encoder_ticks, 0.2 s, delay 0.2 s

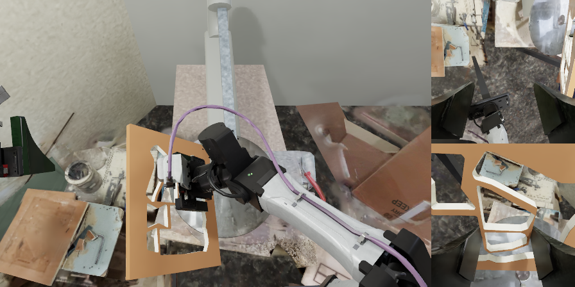R joints 40 93 67 -20 -41 -40, 254 26 537, -2 84 -54, 99 8 9, 68. L joints 12 86 103 -86 26 10, 274 300 667, 42 -35 -84, -12 -93 33, 87. Camera 51 -49 1184, 45 -2 -89, -4 -100 1
2502,3104,2808,1823,1578,1593,68,2184,3021,3220,1069,2340,2159,87

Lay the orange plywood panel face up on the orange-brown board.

2457,3069,2655,2236,1454,1779,27,2162,3029,3047,1208,2656,2115,87
